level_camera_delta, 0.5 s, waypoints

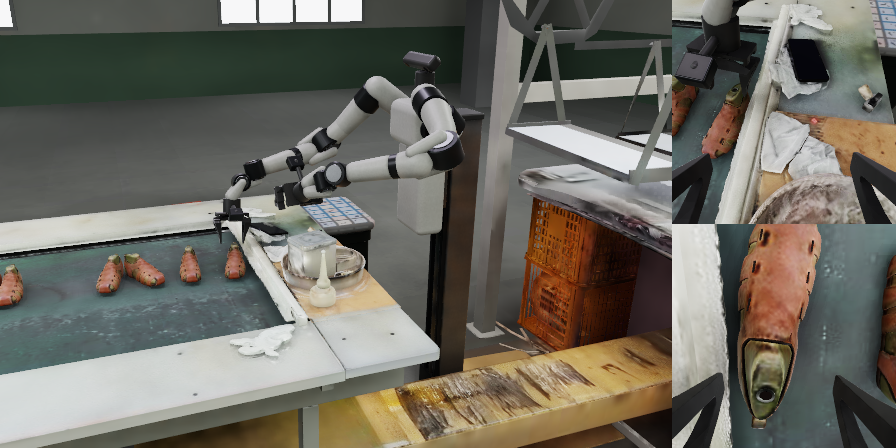R -338 761 1932, -1 96 -27, -95 -9 -29, 69. L -133 582 1794, -42 51 75, 88 1 48, 89. Camera 804, 0 34 94, 100 0 0

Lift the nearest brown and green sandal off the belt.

R483527493500500500501 L500500500500500500500
